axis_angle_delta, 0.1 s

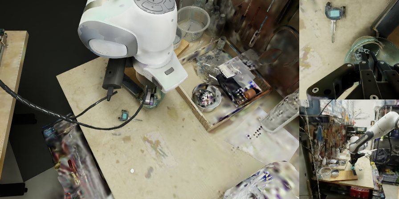R 617 -107 47, -1 0 -100, 21 98 0, 10. Camera 583 -431 673, 4 45 -89, 100 -7 1

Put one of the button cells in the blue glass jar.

position: -0.1 0.3 0.3; rotation: 0.08 -0.99 0.09 1.3; gripper: 0.0
